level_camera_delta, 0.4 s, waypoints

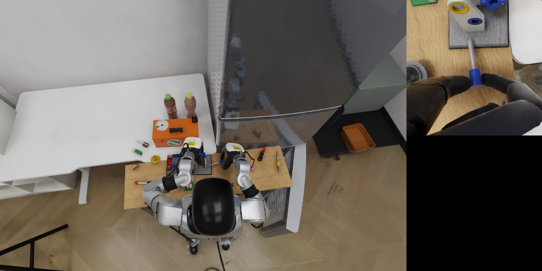R 92 1072 408, -46 88 -11, 0 12 99, 16, tips -19 109 183, -18 137 194, -18 101 111, -38 101 107, -57 105 101. L -14 1040 431, 40 92 1, -2 0 100, 28, tips 10 101 189, 12 145 195, 12 102 112, 31 108 109, 50 113 101. Camera 1120, -1 89 46, 100 1 0

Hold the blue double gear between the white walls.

R500500500500500500484t500500500i500499500r500500500 L497504493501500501472t500499500i500500500
